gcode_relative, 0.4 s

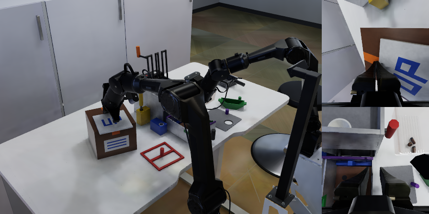R 369 -80 78, 45 -5 -89, -1 -100 6, 26. L 504 254 134, 60 -8 -80, -76 27 -59, 0. Camera -366 801 762, 63 -58 -52, -68 -73 0

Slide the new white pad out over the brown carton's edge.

T1 G91 G1 X-7.1 Y25.9 Z3.5 A1.1 B-1.6 C0.0 S25.6
T2 G91 G1 X0.9 Y-0.1 Z1.0
